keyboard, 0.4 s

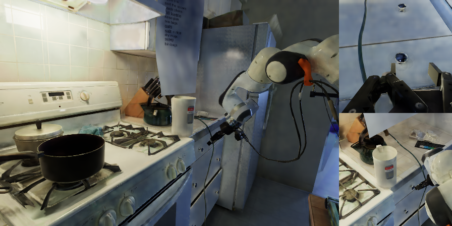R 278 399 1077, -55 80 24, -54 -13 -83, 60. Camera 514, 1 21 98, 100 -7 0

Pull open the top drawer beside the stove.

> a10 f14 w7
